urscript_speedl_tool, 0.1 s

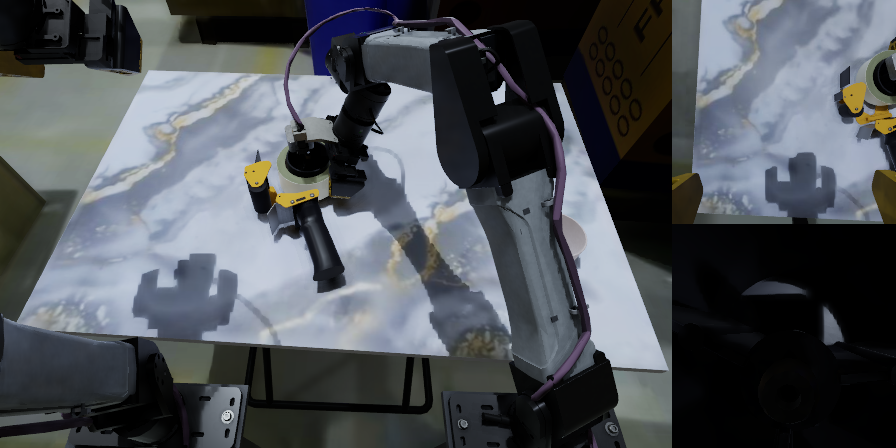R -17 548 486, -37 92 -9, -21 1 98, 92. L -263 246 363, 2 88 47, 100 -2 0, 89. Camera 565, -1 83 56, 100 1 0

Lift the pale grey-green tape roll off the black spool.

speedl(in_tool([0.001, -0.004, 0.001, 0.00, 0.00, 0.00]), a=5) # right
rq_move(34) # right
speedl(in_tool([0.000, 0.000, 0.000, 0.00, 0.00, 0.00]), a=5) # left
rq_move(11) # left
